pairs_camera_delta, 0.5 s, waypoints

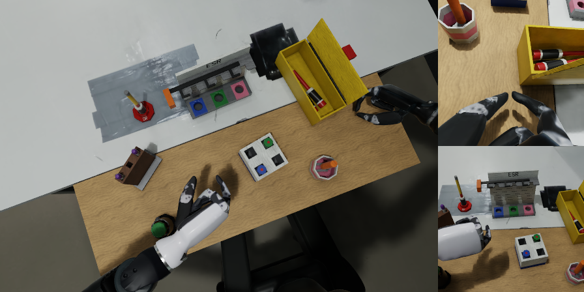R 363 -89 812, -64 30 71, -42 -91 1, 5, tips 5 104 173, 7 131 188, -8 97 125, -27 96 127, -46 99 126. L -26 69 617, -6 -71 70, 100 -7 1, 39, tips 37 93 158, 40 155 167, 38 104 105, 57 107 99, 74 111 95. Camera 841, 0 -16 -99

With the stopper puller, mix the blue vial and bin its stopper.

R: position x=+11 y=+77 z=-40 rotation rx=+41.6 ry=+11.7 rz=-16.2 grip=-2 thumb thumb_x=+0 thumb_y=+0 thumb_z=+0 index index_x=+0 index_y=+0 index_z=+0 | L: position x=+0 y=+0 z=+0 rotation rx=+0.2 ry=+0.5 rz=+0.3 grip=+7 thumb thumb_x=+0 thumb_y=+0 thumb_z=+0 index index_x=+0 index_y=+0 index_z=+0
